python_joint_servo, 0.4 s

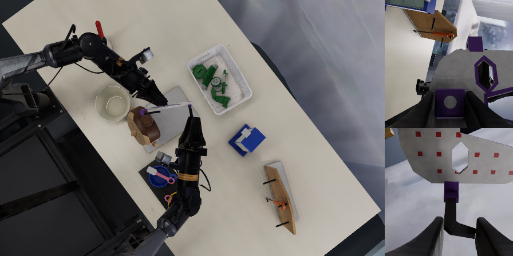R joints 10 90 -45 -48 -58 -33, 384 -91 325, 67 74 7, 23 -29 93, 24. L joints -12 94 -73 -78 57 -2, 349 7 329, 27 -90 -35, 23 -29 93, 22. Camera 348 -131 1175, 3 3 -100, 80 -60 0
right.servo_j([0.182, 1.579, -0.788, -0.830, -1.014, -0.580])
right.gripper.move(0.024)
left.servo_j([-0.203, 1.637, -1.268, -1.368, 0.987, -0.040])
left.gripper.move(0.022)

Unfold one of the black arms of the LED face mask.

right.servo_j([0.181, 1.577, -0.788, -0.825, -1.003, -0.578])
left.gripper.move(0.000)
